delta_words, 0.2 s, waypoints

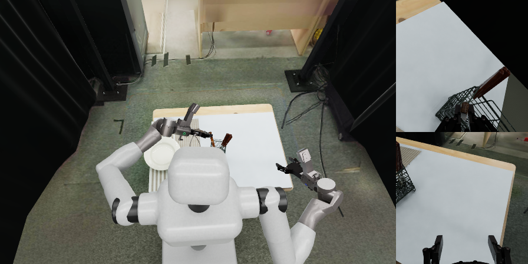R 430 1100 461, -36 59 72, 90 2 43, 70. L 64 1114 625, 83 55 13, 48 -57 -67, 11. Camera 1289, 0 87 50, 100 0 0

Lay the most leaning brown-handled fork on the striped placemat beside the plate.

L left 5 up 66 away 19 tipaway 0 close 11
